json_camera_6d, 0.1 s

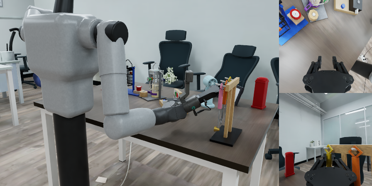R 368 -34 985, 89 -44 -12, 1 28 -96, 14. L -169 -167 1442, 49 87 -6, 11 -13 -99, 32. Camera 417, 0 -97 -26
{"right": {"position": [0.368, -0.034, 0.985], "rotation": [-0.461, -0.850, -0.256, 0.011, 0.283, -0.959], "gripper": 0.014}, "left": {"position": [-0.169, -0.167, 1.442], "rotation": [0.864, -0.478, 0.157, 0.108, -0.129, -0.986], "gripper": 0.032}}

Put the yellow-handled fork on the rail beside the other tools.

{"right": {"position": [0.370, -0.032, 0.984], "rotation": [-0.461, -0.849, -0.257, 0.010, 0.284, -0.959], "gripper": 0.000}, "left": {"position": [-0.169, -0.167, 1.442], "rotation": [0.864, -0.478, 0.157, 0.107, -0.129, -0.986], "gripper": 0.032}}
